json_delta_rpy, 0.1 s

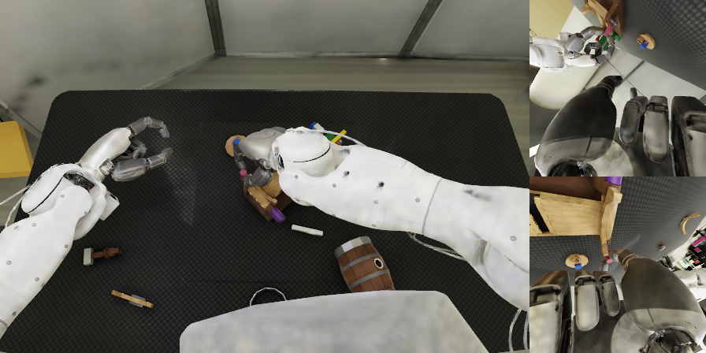R 511 100 88, -8 30 -95, -98 -21 2, 11, tips -36 -87 194, -34 -103 194, -18 -77 99, 1 -78 93, 19 -85 82. L 546 252 149, 29 -82 -50, 95 32 2, 27, tips -47 80 196, -45 114 197, -21 74 101, -1 77 95, 18 83 84. Camera 176 52 786, 42 0 -91, 1 -100 0

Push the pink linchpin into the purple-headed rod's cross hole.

{"right": {"position": {"x": -0.1, "y": 0.8, "z": 2.3}, "grip": 0.00}, "left": {"grip": 0.31}}
